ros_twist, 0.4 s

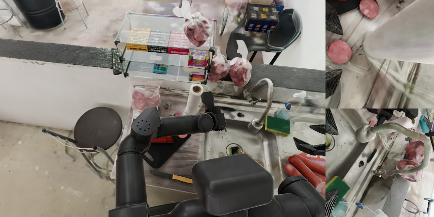R 270 -444 245, 74 30 -60, 38 -93 1, 95. L 479 -123 31, 44 4 -89, 9 -100 0, 65. Camera 36 147 977, 50 -7 -86, -15 -99 0

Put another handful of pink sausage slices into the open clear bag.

right_twist: {linear: {x: 0.000, y: 0.000, z: 0.000}, angular: {x: 0.00, y: 0.00, z: 0.00}}
right_gripper: {position: 0.095}
left_twist: {linear: {x: 0.002, y: 0.001, z: -0.036}, angular: {x: -0.01, y: 0.00, z: -0.01}}
left_gripper: {position: 0.060}
